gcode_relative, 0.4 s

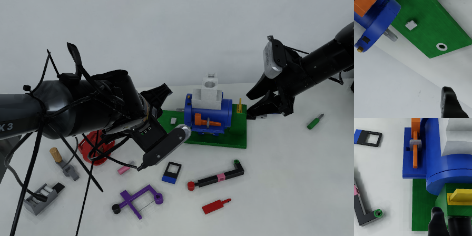R 453 -122 105, 11 70 -70, 99 -16 0, 45. L 392 109 135, 65 -1 -76, -44 81 -39, 25. Camera -12 20 547, 69 4 -72, 0 -100 -5

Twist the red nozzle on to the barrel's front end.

T1 G91 G1 X0.0 Y0.0 Z0.0 A0.0 B0.0 C0.0 S45.1
T2 G91 G1 X-12.3 Y46.6 Z1.4 A-13.2 B10.6 C25.2 S42.2
